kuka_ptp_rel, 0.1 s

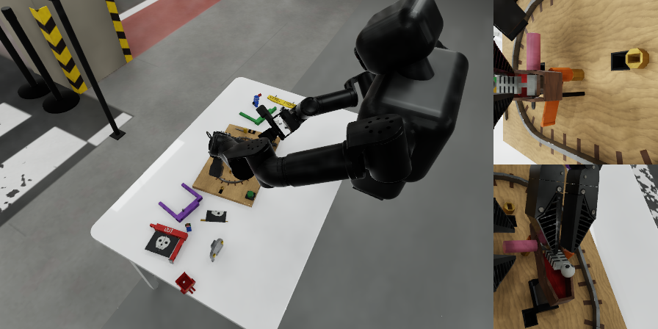R joints -21 -31 47 -92 -83 23 -27, 498 -21 78, 60 46 -65, 11 -86 -50, 21. L joints -65 19 -95 -50 -136 -8 38, 550 -20 88, 14 -68 -72, 98 17 2, 15. Camera 49 745 1082, 31 -55 -78, -87 -50 0

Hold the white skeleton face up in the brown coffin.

R: PTP_REL {A1 0.40, A2 -0.52, A3 -0.19, A4 -0.94, A5 -0.27, A6 0.01, A7 -0.32}
L: PTP_REL {A1 -0.12, A2 -0.21, A3 -0.10, A4 0.32, A5 -0.09, A6 0.04, A7 0.24}
L: GRIP(0.0)
